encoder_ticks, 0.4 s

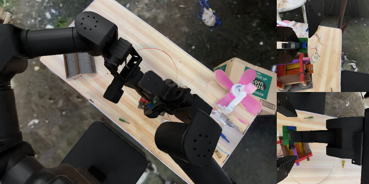R joints -100 -28 72 -103 -26 76 84, 449 2 349, -5 34 -94, 100 9 -2, 95. L joints -119 39 -115 -87 21 -40 -49, 446 7 325, 2 -64 -77, -15 76 -64, 14. Camera 342 -12 985, 14 11 -98, 62 -78 0
915,1728,2863,878,1753,2908,3000,95,689,2493,744,1063,2292,1589,1487,14

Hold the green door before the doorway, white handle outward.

892,1740,2875,896,1721,2906,2985,95,730,2562,711,1111,2364,1545,1449,0
